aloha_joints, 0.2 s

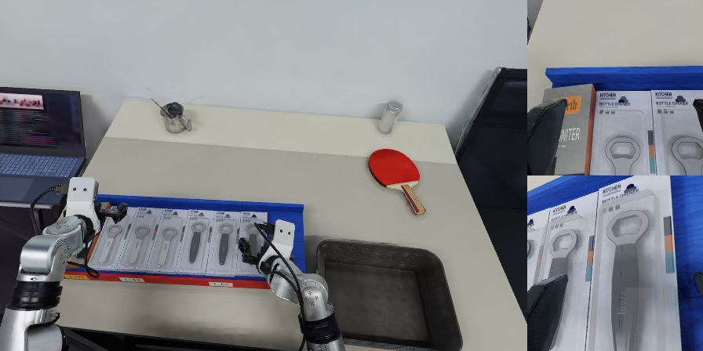R joints -40 -9 8 -6 86 55 -57, 358 -10 97, 69 39 -61, 10 -88 -46, 80. L joints -42 71 -2 15 -63 59 1, 382 338 169, 81 8 -58, 6 -100 -7, 79. Camera 23 -37 774, 63 4 -78, 9 -100 3
[-0.734, 1.244, -0.039, 0.260, -1.103, 1.032, 0.024, 0.99, -0.690, -0.155, 0.138, -0.106, 1.492, 0.965, -0.998, 1.00]

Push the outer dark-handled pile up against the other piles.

[-0.734, 1.244, -0.039, 0.260, -1.103, 1.032, 0.024, 1.00, -0.717, -0.145, 0.146, -0.133, 1.519, 0.977, -1.084, 0.99]
